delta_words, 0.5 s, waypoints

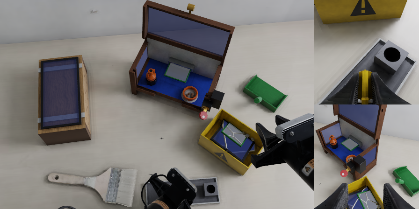R 234 676 289, -33 48 81, 93 0 37, 40. L 83 915 211, 56 64 53, 69 0 -73, 15. Camera 950, 0 89 45, 100 0 0

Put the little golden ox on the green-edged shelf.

R right 0 tipaway 0 open 1 L right 11 up 91 away 40 tipnear 1 ccw 1 tipright 3 close 6
